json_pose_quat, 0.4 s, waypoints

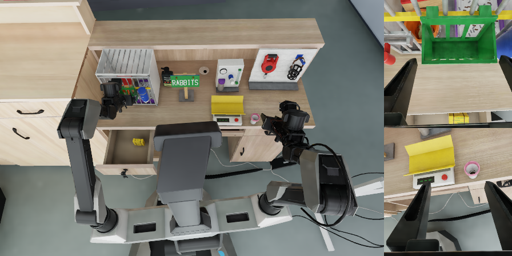R 285 -351 269, 84 0 -54, -16 -96 -25, 55. L 525 257 159, 76 -8 -64, -11 -99 -1, 87. Camera -109 -16 997, 46 -3 -89, -10 -100 -2
{"right": {"position": [0.285, -0.351, 0.269], "rotation": [0.070, -0.868, 0.132, -0.473], "gripper": 0.055}, "left": {"position": [0.525, 0.257, 0.159], "rotation": [0.021, 0.905, -0.051, 0.422], "gripper": 0.087}}

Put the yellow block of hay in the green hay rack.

{"left": {"position": [0.479, 0.262, 0.163], "rotation": [0.019, 0.909, -0.054, 0.412], "gripper": 0.080}}
